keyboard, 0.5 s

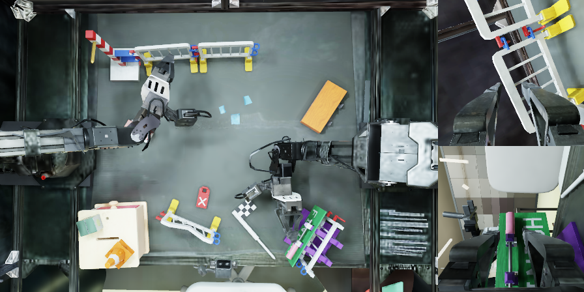R 162 749 -214, 5 0 -100, 0 100 0, 29. L -141 715 221, 32 43 85, -34 88 -32, 22. Camera 853, -3 100 2, 100 3 0

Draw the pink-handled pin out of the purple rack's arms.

R> f1 s25
